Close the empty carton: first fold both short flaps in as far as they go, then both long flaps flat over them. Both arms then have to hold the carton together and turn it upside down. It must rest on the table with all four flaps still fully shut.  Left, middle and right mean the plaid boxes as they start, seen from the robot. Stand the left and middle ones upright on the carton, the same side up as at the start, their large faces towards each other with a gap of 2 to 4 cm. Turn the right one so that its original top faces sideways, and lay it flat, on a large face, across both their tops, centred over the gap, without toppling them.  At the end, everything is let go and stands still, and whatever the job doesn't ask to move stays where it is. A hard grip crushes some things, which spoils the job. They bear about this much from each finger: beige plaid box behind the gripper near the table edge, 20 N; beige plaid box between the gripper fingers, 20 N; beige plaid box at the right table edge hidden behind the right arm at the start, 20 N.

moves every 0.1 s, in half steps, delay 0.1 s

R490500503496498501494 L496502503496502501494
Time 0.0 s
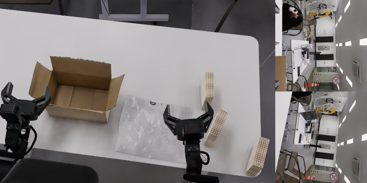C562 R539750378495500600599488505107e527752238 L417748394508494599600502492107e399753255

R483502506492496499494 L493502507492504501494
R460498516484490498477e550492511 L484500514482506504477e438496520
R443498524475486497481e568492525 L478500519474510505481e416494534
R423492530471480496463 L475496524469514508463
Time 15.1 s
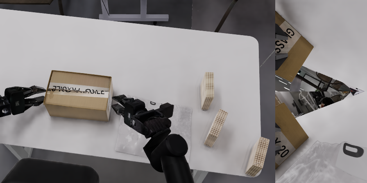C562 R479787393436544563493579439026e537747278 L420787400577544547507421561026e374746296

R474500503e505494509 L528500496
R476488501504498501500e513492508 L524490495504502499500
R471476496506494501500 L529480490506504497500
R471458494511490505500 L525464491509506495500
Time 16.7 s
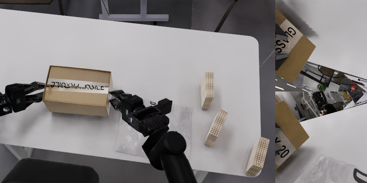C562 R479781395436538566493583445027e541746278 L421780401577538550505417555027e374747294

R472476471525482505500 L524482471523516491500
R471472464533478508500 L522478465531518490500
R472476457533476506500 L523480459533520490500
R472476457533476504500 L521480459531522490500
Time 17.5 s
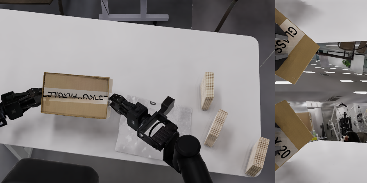C562 R479772386420507560499599487027e549742279 L422772391590507544501401513027e370743297

R477478465534476497500 L521478463534524495500
R481482466532476496500 L523480463532524498500e472482502
R479480464532476496500 L522482465532522500500e472482502
R480482468532476496500 L521486463533522502500
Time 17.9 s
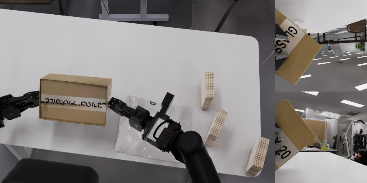C562 R479767381413496548502599513027e552739282 L422767386595495532499401487027e365740298

R482482470531478494500 L521488463533522502500
R482482472531478492500 L520488465533524502500
R480482472533478492500 L520488469533522502500
R480480474533480492500 L519486473535520503500
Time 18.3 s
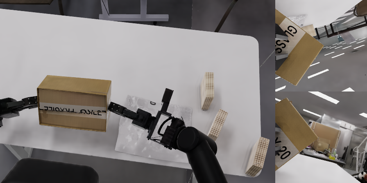C562 R479765376407491535505593536027e554736285 L423764381598491518498407464027e362738298

R479482477533480492500 L519488473535520503500
R479484477533480492500 L517488474535520505500
R479486479533482490500 L517488478533520506500
R479486479533484488500 L517488479533520506500
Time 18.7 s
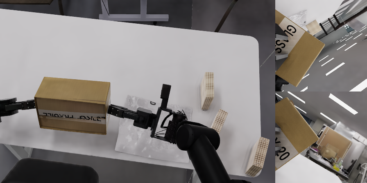C562 R478762373403492522507581558027e556734287 L423762377600493505497419442027e360736299

R477486481533484488500 L518490481535518507500
R477486481535484487500 L516492482535518507500
R478488483532484486500 L514494482535516507500
R478488483532486486500 L514494484536516509500
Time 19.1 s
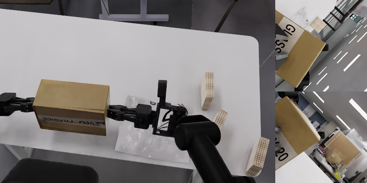C562 R478762371401500512510564576027e557732288 L424761376600500494495436423027e359734300

R480488487533488488500e496504499 L512496484534516510500
R480496485533488488500e495506495 L511496488534516510500
R478494489533492490500 L509500491534514512500
R478494489533492488500 L509500491536514513500
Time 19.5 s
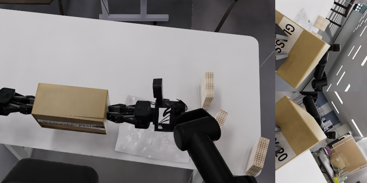C562 R477761370401509508511543590027e558731287 L423761375598512487493456410027e358733301

R478498489530492486500 L511500490536514513500
R477498491530494486500 L511502492536512511500
R477498493532496486500 L511504494534510512500
R477498491532494486500 L511506494534510512500
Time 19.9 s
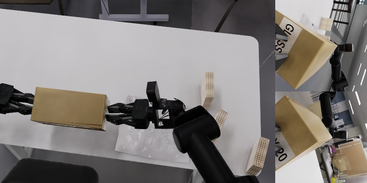C562 R477763370403521510514520597027e560730286 L422762375595526486491479403027e356732301

R475500491532496486500 L510506497536510513500
R473500494532496486500 L510506499536508513500
R471502494532498486500 L510506499536506511500
R471504494532498486500 L510508501536506511500
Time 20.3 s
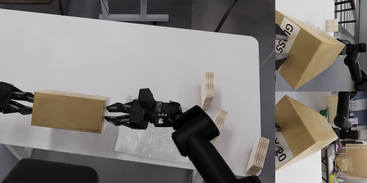C562 R476766370407532516515495599027e562730285 L420764377591540492489504401027e355731300

R471502494530500486500 L510512501536504511500
R469502496530500486500 L510510503536504509500
R467502494533500488500 L510512501536504509500
R467502494533500488500e494514487 L510512503536502509500
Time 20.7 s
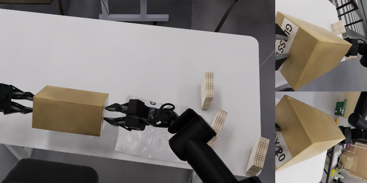C562 R476769372413541527516471594027e563730283 L419768379586550503487528405027e354731297

R467506494533502488500e492514485 L510514503536500509500
R466504499533504490500 L511514505538500509500
R463506497533504488500 L510516503537500507500
R465506497531504488500 L510516503537498505500
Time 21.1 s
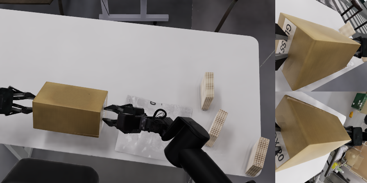C562 R474774374421545542515448584027e563731281 L417772383581555520486551415027e353731294

R465508497531506488500 L513518504535496505500
R466510499533508488500 L515516504535498505500
R463512497531508490500 L513516504537496503500
R461514497531506490500 L511520505537494503500
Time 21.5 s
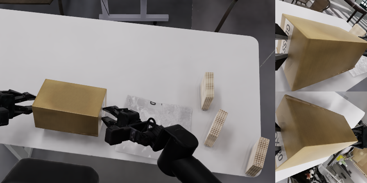C562 R473778377431543559514428568027e561733278 L416777387575553540487571431027e353733290

R461516497531508490500 L511522505534494501500
R463514497527508492500 L513516504532496500500
R464508491516502498500 L516510498520498497500
R468508488510500499500 L519508491512502496500
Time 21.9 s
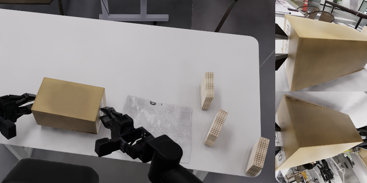C562 R471782379440536571511416553027e558737277 L414782390570545555488584447027e355736286

R470506490508498501500 L519508491510504497500
R470510488506498501500 L519510491508504497500
R474504489 L521504491504504497500
R476504489 L523506489
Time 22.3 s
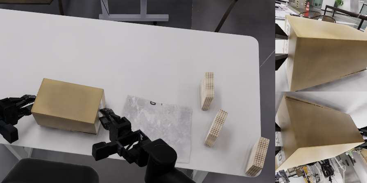C562 R471784379443534574510413548027e556738277 L413784390569542558488586451027e357737285

R476506489501494504500 L523508491499504496500
R476508489501494504500 L521510491499504496500
R476502489501496504500 L521504491501506496500
R477496491 L521498491501506496500
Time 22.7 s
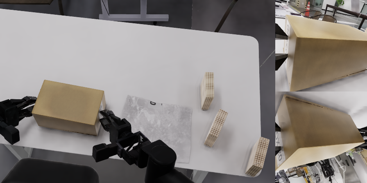C562 R471787379442534574510413548027e556738277 L413786390569542558489586451027e357738285

R479496491 L521496491501506496500
R479494491499496504500 L521494489500506498500
R479494491499496504500 L521494489
R479494491 L521494489
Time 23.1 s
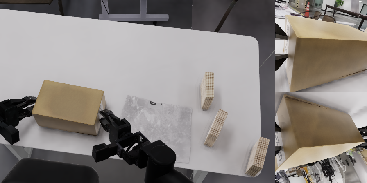C562 R471787379442534574511413548027e556739277 L413786390569543558489586451027e357738286

R478494489 L521496489501504496500
R478494489 L521496489501504496500
R479494491 L521496489499506496500
R479494491 L521494491500506498500
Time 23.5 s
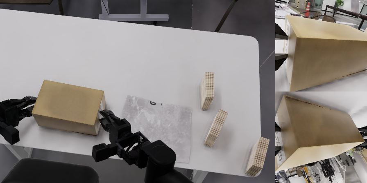C562 R471787379442534574511413548027e556739277 L413786390569542558489586451027e357738286

R479494491 L521494491500506498500
R479494491 L521494489
R479494491 L521494489502506498500e508508497
R479494491 L521496489501506496500e508508497
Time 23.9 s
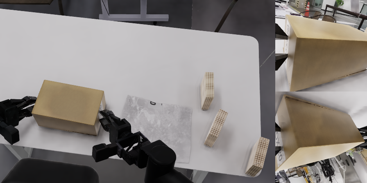C562 R471787379442534574511413548027e556739277 L413786390569542558488586451027e357738286

R479494491 L521496489499504496500
R479494491 L521496491
R479494491 L521494491
R479494491 L521494489501506496500
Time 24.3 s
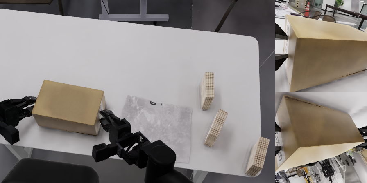C562 R471787379442534574511413548027e556739277 L413786390569542558489586451027e358738285

R479494491 L521494489501506496500
R479494491 L521496491
R479494491 L521496491
R479494491 L521496491
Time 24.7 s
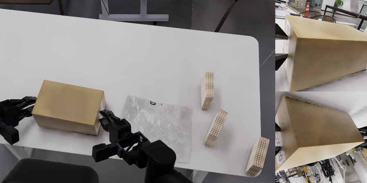C562 R471787379442534574511413548027e556739277 L413786390570542558489586451027e358738286

R479494491 L521496489
R479494491 L521496489
R481494491 L519496491
R482494488 L517496492
R490496487 L509496493
R498496486 L501496496
R513496488 L488496500
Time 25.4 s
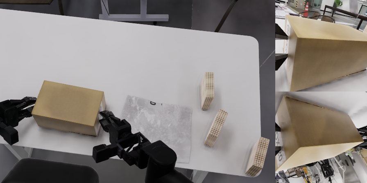C562 R471787378441534573511413549027e557738276 L413786389571541557489586451027e357738286

R527496490 L474494505
R547484492498504502500 L455484512
R553472491499508506500 L446472515
R549452491494520515508 L444452516
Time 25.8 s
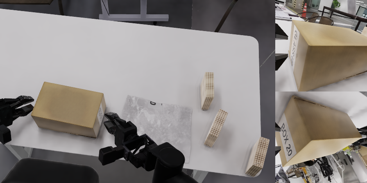C562 R478783375441533574514414549027e561736272 L406783391572540556490587451027e355735288

R543438492487532522508 L449438513
R541434488488534528509 L459438510
R547444486490536528505 L465448507
R560466480487538526506 L478468503
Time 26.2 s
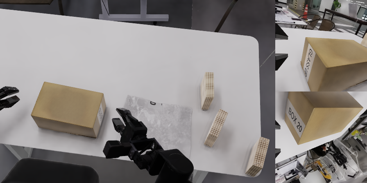C562 R487772374455530584541424550037e565735263 L397771393572540557490587451027e350730289

R563476475489536526500 L488482502
R573488474489538524505 L496496499
R577494473489538524500e495504434
R577494473489538526505e491504435
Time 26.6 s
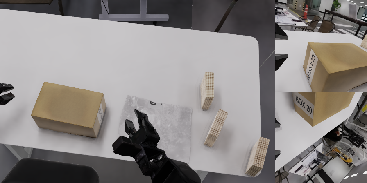C562 R501768369472531591566437541043e566734252 L396769393572540557490587451027e348728289

R579496473489540526500
R577494473489540526506
R577494473489538526500
R577494473489538524506
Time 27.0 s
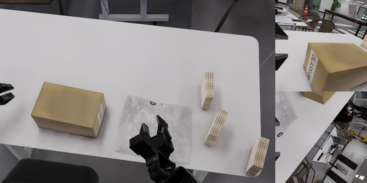C562 R516767364492535593586454524049e563735241 L396769393572540557489587451027e348728289

R579494473489540524500
R577494473491540525506
R579494473491540525500
R581496471489540524505
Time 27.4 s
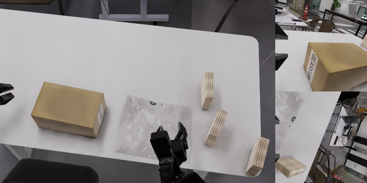C562 R531766359511542590596472502056e557737232 L395769393572541556489587451027e348728289

R581494473489540524500
R579502473491540523500e433530479
R581510473491540523500e428532490
R573520474491536523500
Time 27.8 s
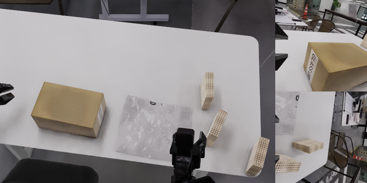C562 R547767353526553581597488477058e546742228 L395769393572541556489587451027e348728289

R570518479493534521500
R556518482494528517500
R547514488496522513500
R531512492495514509500
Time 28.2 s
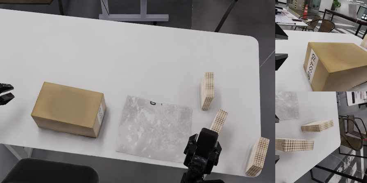C562 R557771349534560573591499459058e538746229 L395769393572541556489587451027e348728289

R522506495497510504500e509498505
R512502496498506502500e516494498
R506502497
R502504498
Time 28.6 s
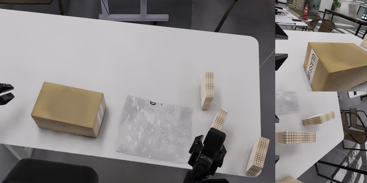C562 R560771349535562570589500455058e538747230 L395769393572541556489587451027e348728289

R502504500
R502504498
hold
hold
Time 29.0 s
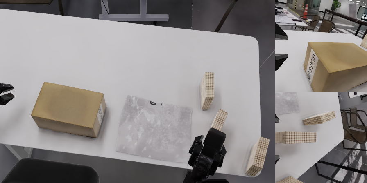C562 R560771348535562570589500455058e538747230 L395769393572541556489587451027e348728289

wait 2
R505506507
R508512515
R512524531
R516534542e524502531
R519540548e525502537
